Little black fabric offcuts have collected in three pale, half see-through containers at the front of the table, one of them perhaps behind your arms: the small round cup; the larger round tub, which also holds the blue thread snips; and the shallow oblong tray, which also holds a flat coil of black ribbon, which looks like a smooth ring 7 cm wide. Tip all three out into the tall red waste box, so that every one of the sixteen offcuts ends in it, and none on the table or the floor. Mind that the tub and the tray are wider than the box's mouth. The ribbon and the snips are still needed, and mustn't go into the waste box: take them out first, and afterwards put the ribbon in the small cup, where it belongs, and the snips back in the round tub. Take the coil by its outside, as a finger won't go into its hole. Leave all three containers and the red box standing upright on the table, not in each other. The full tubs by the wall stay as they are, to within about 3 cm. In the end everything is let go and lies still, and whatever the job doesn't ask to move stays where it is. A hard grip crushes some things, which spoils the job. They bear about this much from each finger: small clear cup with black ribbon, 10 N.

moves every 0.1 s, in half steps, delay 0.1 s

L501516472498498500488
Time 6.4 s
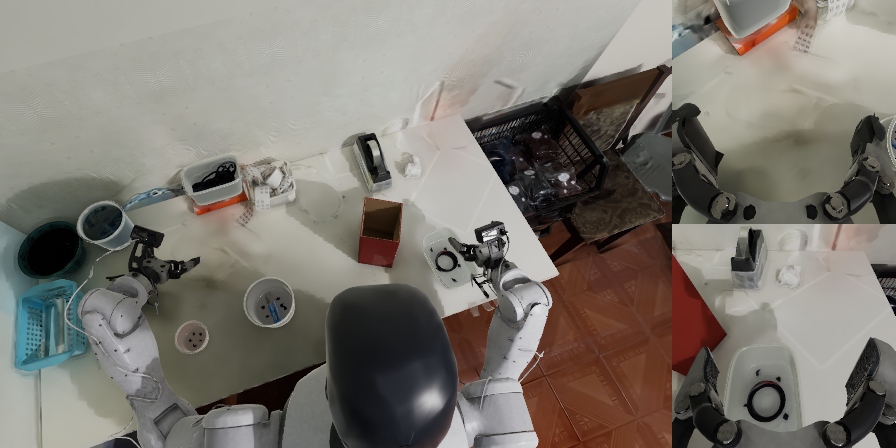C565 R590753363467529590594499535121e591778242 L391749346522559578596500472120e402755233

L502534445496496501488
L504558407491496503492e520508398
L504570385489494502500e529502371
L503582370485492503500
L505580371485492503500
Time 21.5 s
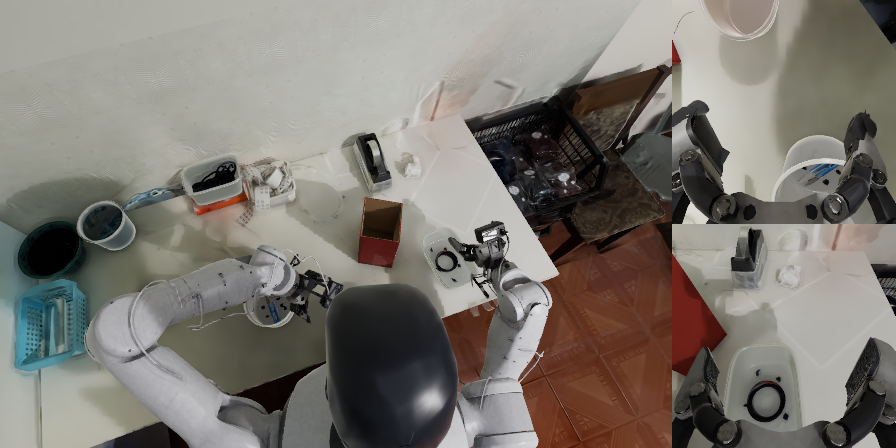C565 R590753363467529590594499535121e591778242 L480774316541591493454514412110e406672277

L419486508512548522500
L421492508512548522500e500482486
L420500504510546522500e510470488
L414510503512548524500
L416518503512548524500
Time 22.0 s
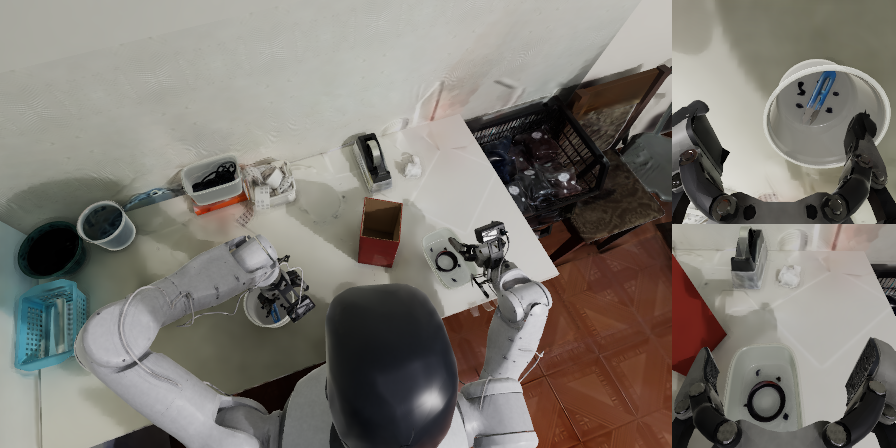C565 R590753363467529590594499535121e591778242 L458774318516598490418508444110e405668274

L435518499507538518500e529462497
L452516496506530513500e536458500
L468508498504516511500
L491502496
hold
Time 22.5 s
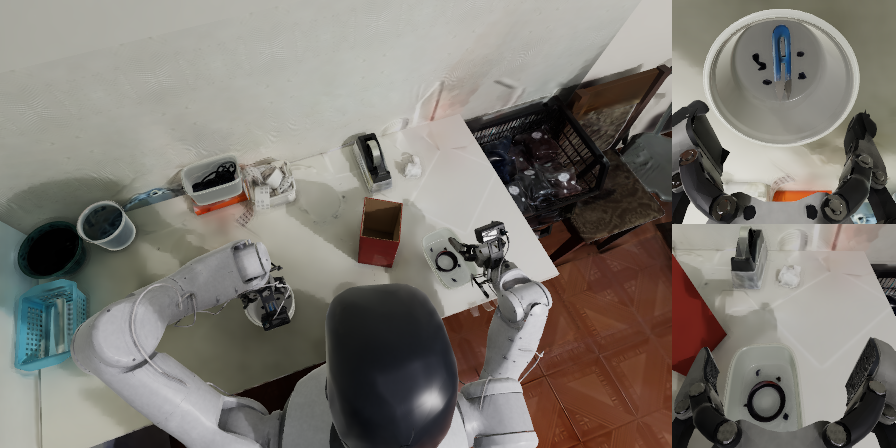C565 R590753363467529590594499535121e591778242 L447777318504600493407501463110e409662273

hold
hold
L500520498498500500460
L501540496498500500460
L501574496500498500460
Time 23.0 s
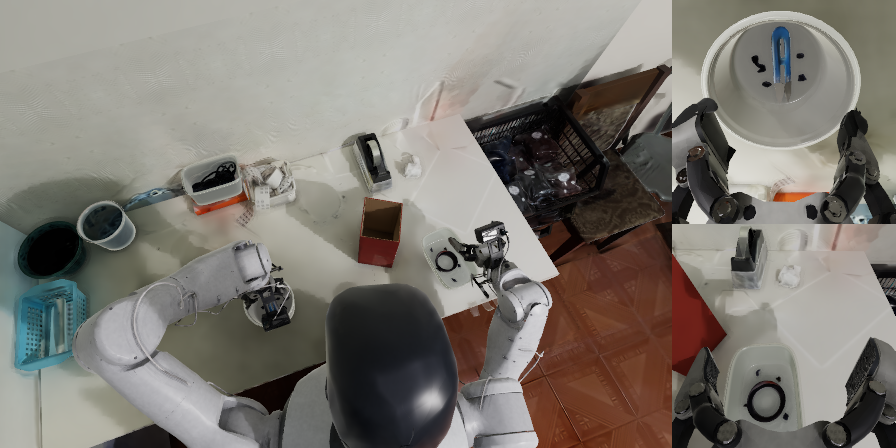C565 R590753363467529590594499535121e591778242 L447780318504600492407501463079e410664276

L503596496500496498460e516542549
L501590494498498498468e518540548
L495572495498498502482
L498544498500498502495
L500526498
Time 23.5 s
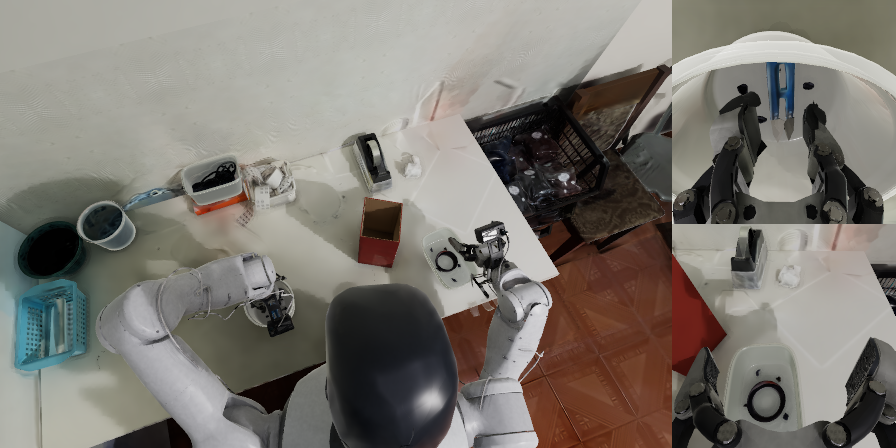C565 R590753363467529590594499535121e591778242 L447798317504600492408501461035e412672283

L502510502
L502504502
hold
hold
L500502502500500500477
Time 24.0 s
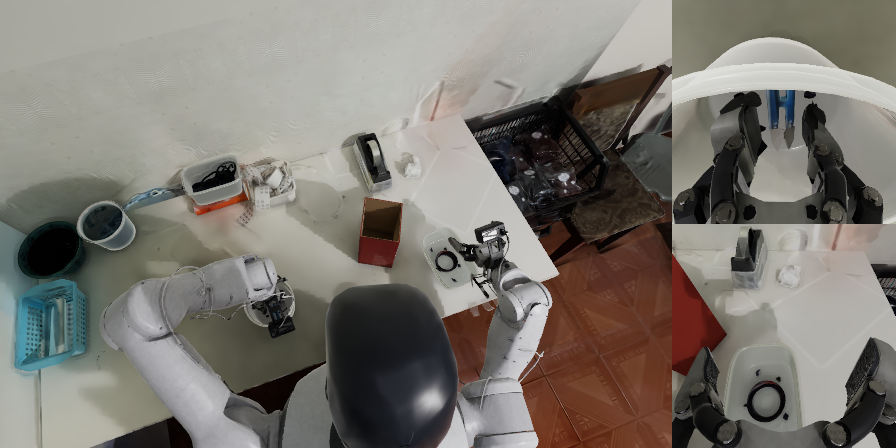C565 R590753363467529590594499535121e591778242 L448799318504600493408501461035e412673285

L500502502500500500477
L496502499500500500486
L498502498500500500491
L498502498500500500491
L498502498500500500491
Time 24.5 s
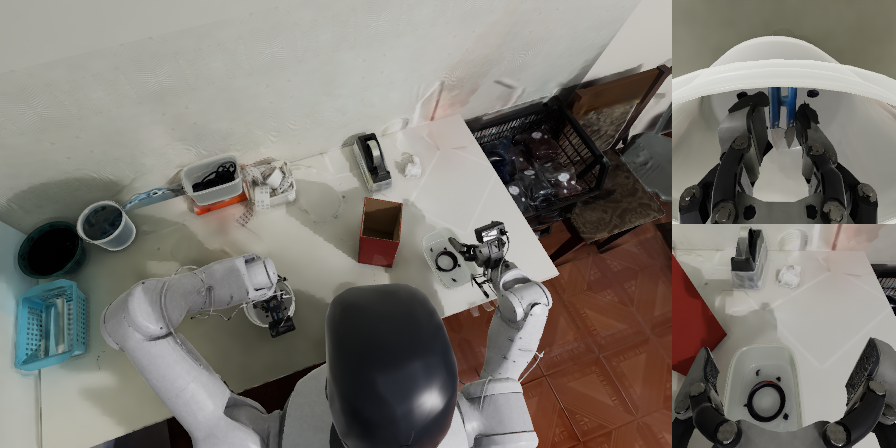C565 R590753363467529590594499535121e591778242 L448799318504600493408501462022e412672283

L498480498
L498458498
L500418502500502500490
L499392504
L501404508502502498490
L501428506e515450464
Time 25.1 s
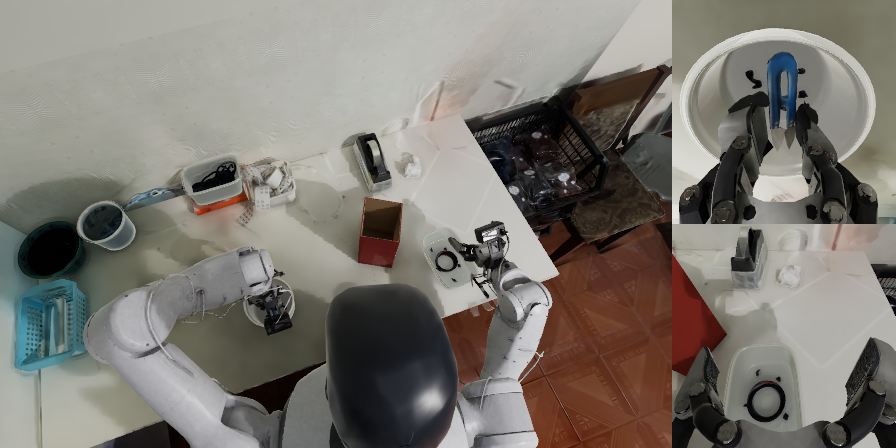C565 R590753363467529590594499535121e591778242 L447784317504600492407500463022e412664278

L502464502e515468482
L500486502
hold
hold
L502498498
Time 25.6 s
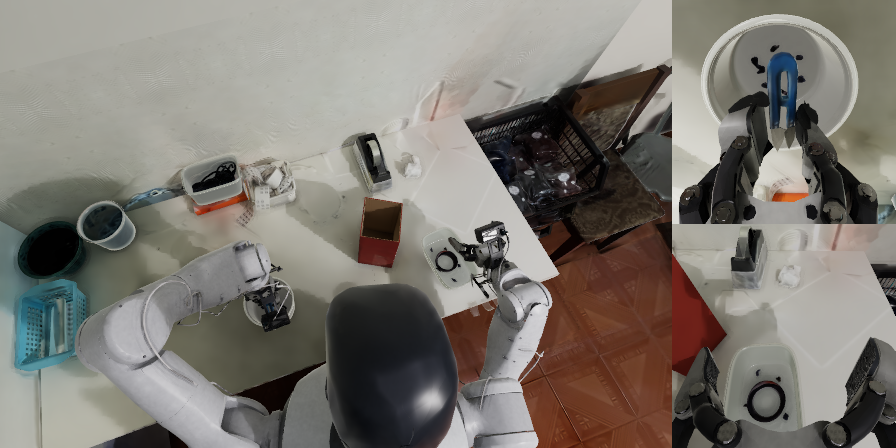C565 R590753363467529590594499535121e591778242 L448777318504600492407501463022e414659274

L502498498
L502498500
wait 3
L529490509501492494490
L558480516502480486490
L586478530505464481490
L603480539506454477490e513504517
L598494542505450481490e530500528
L582506541504446489490
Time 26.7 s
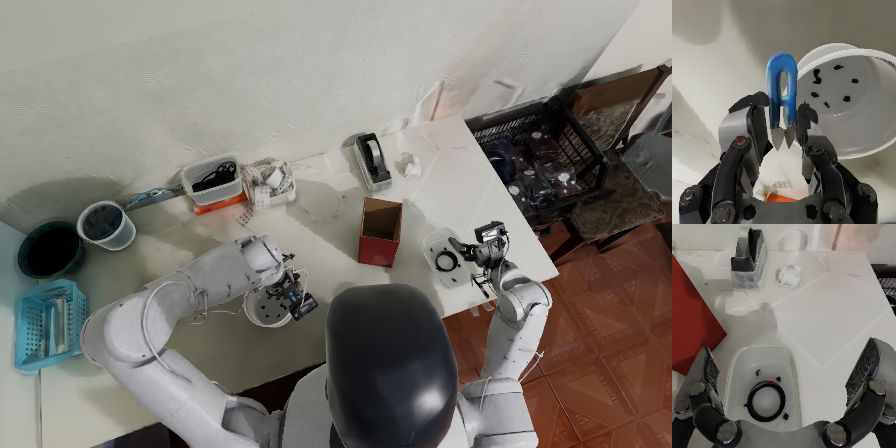C565 R590753363467529590594499535121e591778242 L469773325523597501427518434022e416660277

L563526532499444494490
L552540526496446497490
L538546515493446503490
L530544505491446506490
L520542491488448510490
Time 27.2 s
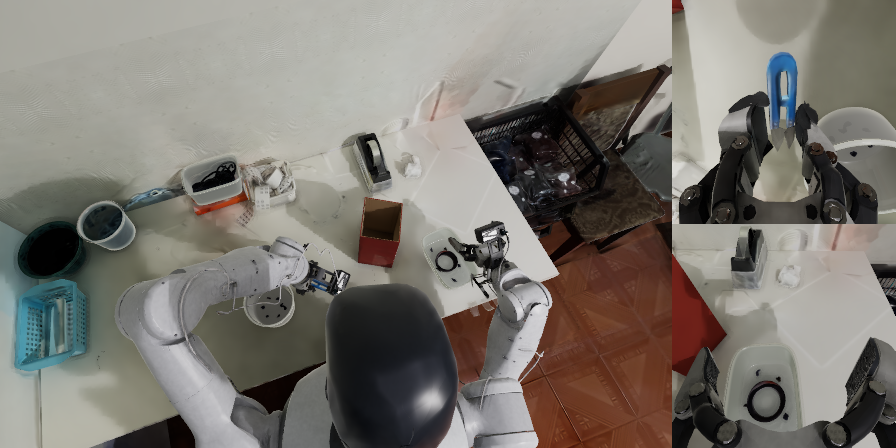C565 R590753363467529590594499535121e591778242 L482781331522597510472516405022e427662286

L515542482485448514490
L511544470483452515490
L508546465481456515490e533528530
L505562474486474508490e518544534
L504574489495492503490
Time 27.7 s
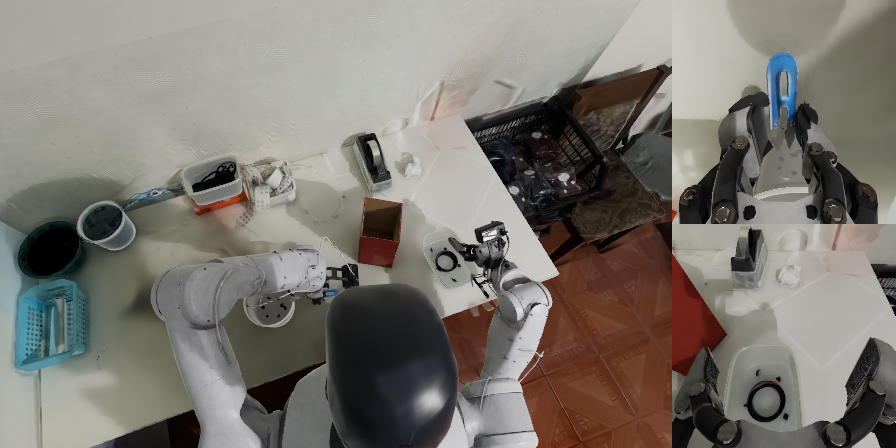C565 R590753363467529590594499535121e591778242 L485792325509600503511502401022e437667293

L499556494
L501534494
L500514500
L500506498
hold
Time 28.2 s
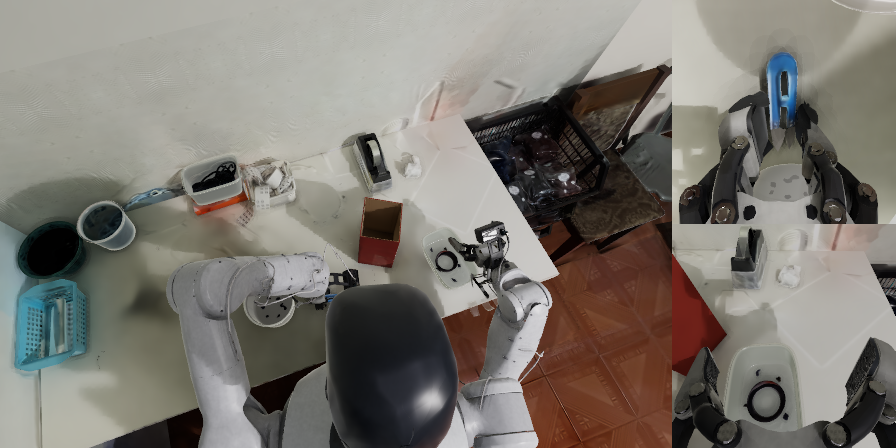C565 R590753363467529590594499535121e591778242 L485800324508600502511501401022e439673297

hold
L500502500498500500521
L500502500498500500521
L500480500500500500516
L498460500
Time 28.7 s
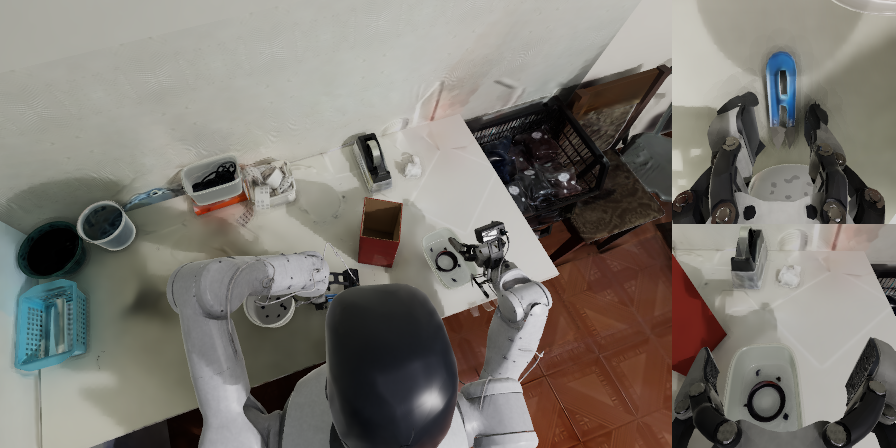C565 R590753363467529590594499535121e591778242 L485799324508600502512501401041e437671295

L477426502501494494500
L458404507500488488500
L427402513502478480500
L408412516500472476500
L387440517501466470500
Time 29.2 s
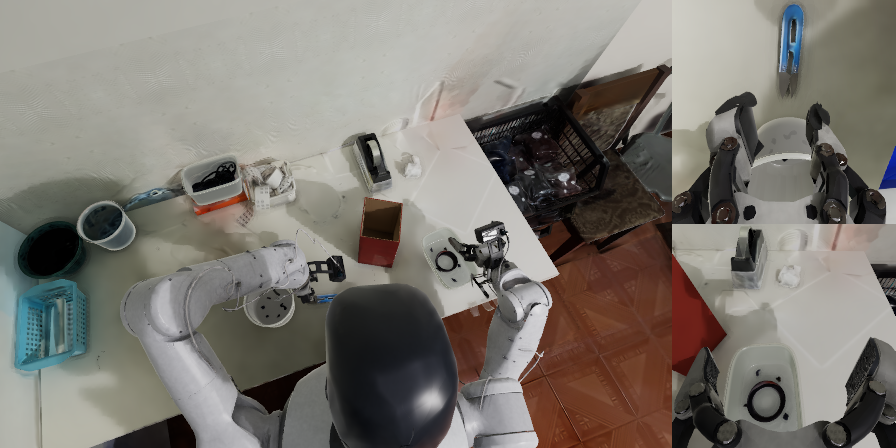C565 R590753363467529590594499535121e591778242 L472779325521598503525498403042e420664281

L381464519502462466500e363536403
L371486516498460465500e373560402
L371494520500458465500
L393498520501466472500
L418500514500474478500
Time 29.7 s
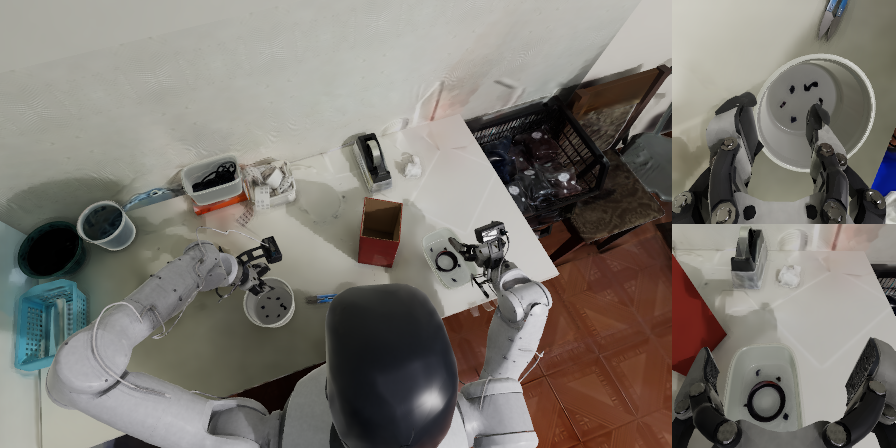C565 R590753363467529590594499535121e591778242 L443774330545588515552488415042e395671261

L460500509500486488500
L485500503501494496500
hold
hold
hold
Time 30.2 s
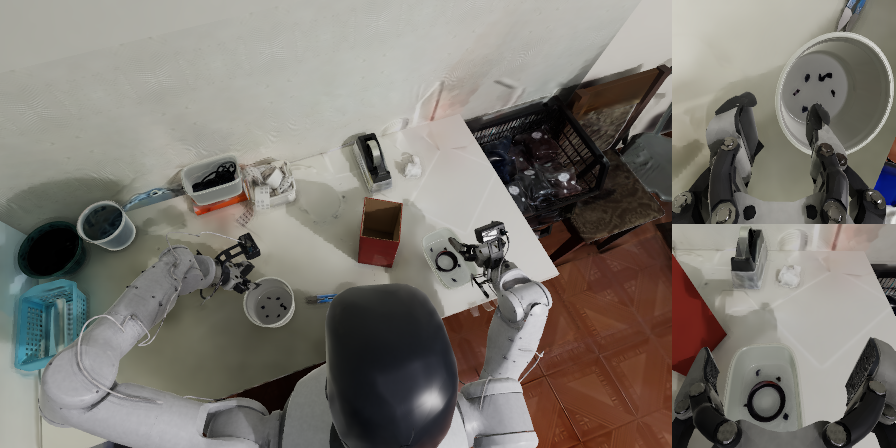C565 R590753363467529590594499535121e591778242 L438774331548586518556485419042e391676257

hold
L503516496
L507532495
L513554496
L514568499
L509554497
L505532497
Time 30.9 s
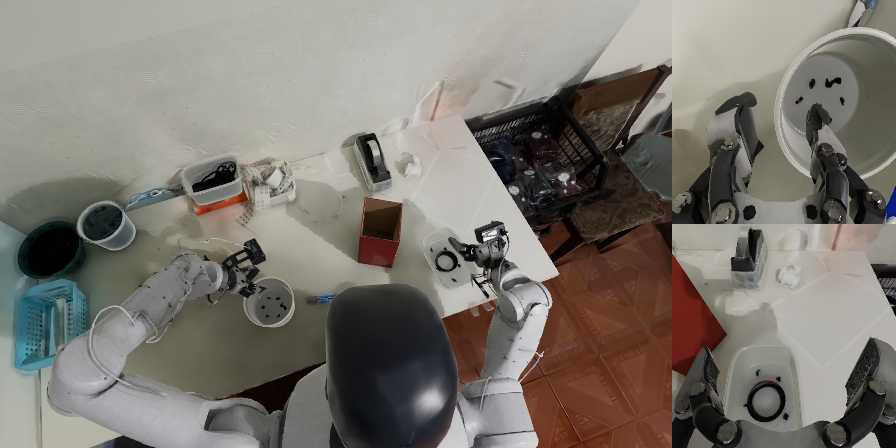C565 R590753363467529590594499535121e591778242 L441785331549586518556485419042e391679261

L502512502
L500504502
hold
hold
L500500502500502502460
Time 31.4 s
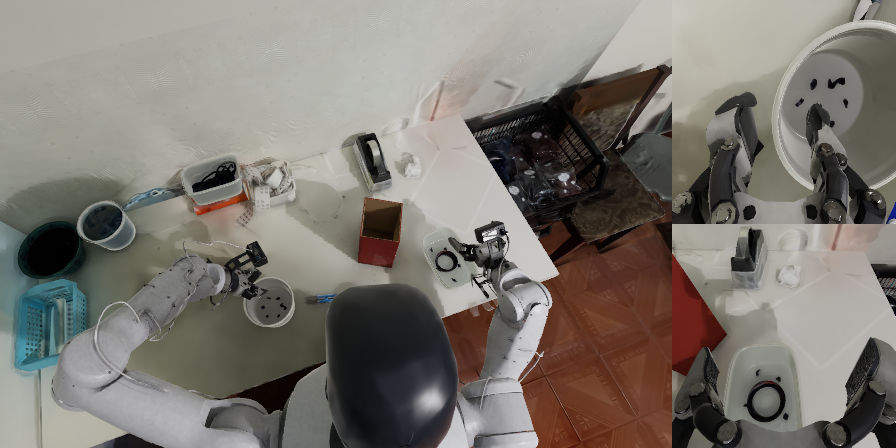C565 R590753363467529590594499535121e591778242 L441787331549586518556485419042e391680263

L500500502500502502460
L500500502500500500471
L500502500500500500491
hold
hold
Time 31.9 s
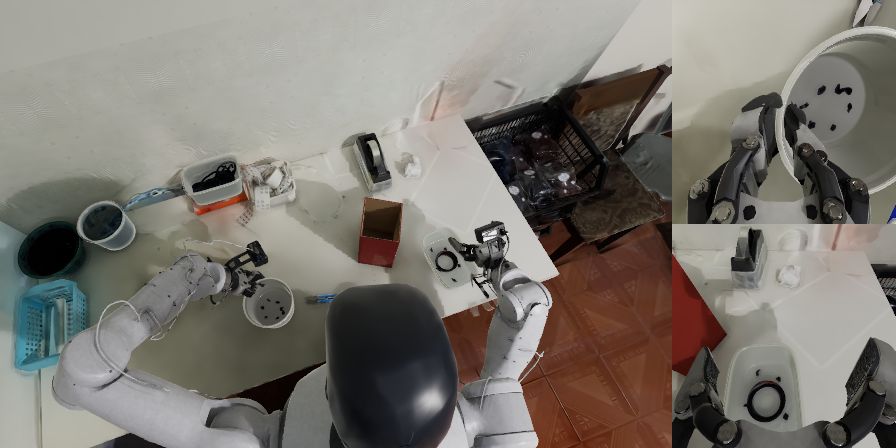C565 R590753363467529590594499535121e591778242 L441787331548586518556485418002e392680263

hold
L500480500
L500460500
L502446502
L502446502
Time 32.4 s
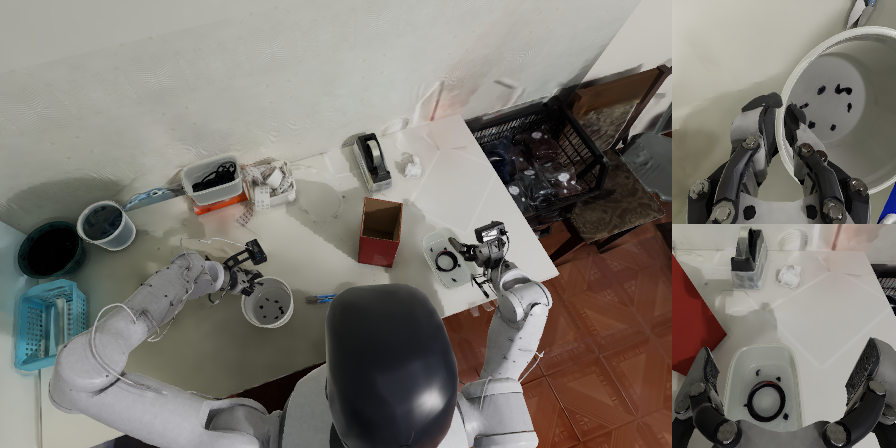C565 R590753363467529590594499535121e591778242 L441781331548586517556485419002e391678261

L502466500
L502486500
hold
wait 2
L518480511504502499499
L535460522509504495499
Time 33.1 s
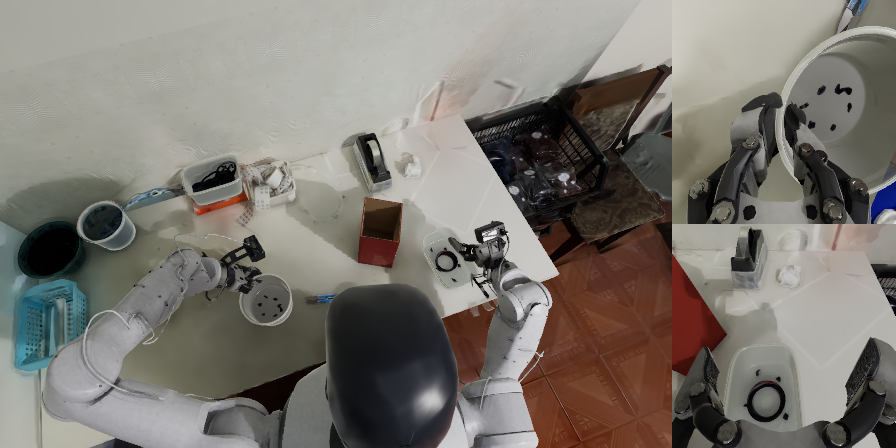C565 R590753363467529590594499535121e591778242 L442776331549586518556485418002e391675258

L560432541519506493499
L576414552524508492499
L586404556526510490499
L584404555526508490499
L582406553524508490499
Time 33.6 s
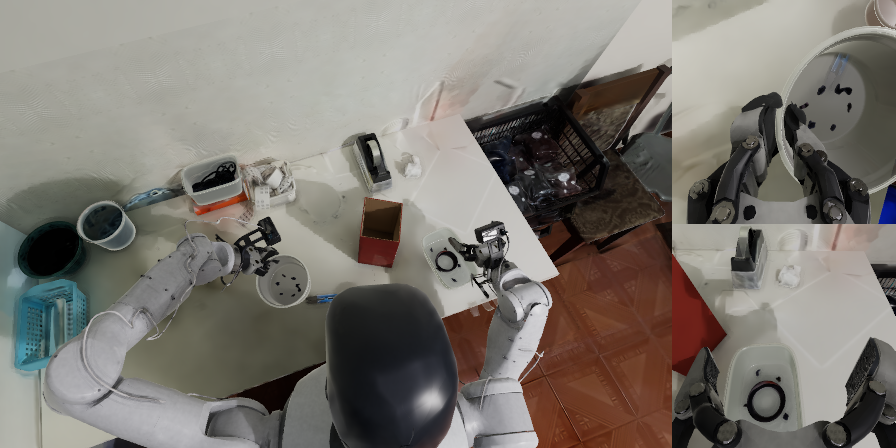C565 R590753363467529590594499535121e591778242 L459756344556577530551497414002e395671260

L584404553526510492499
L581404557526508492499
L581404557526508490499e526484527
L581406557526508490499e527488531
L583408557526508490499
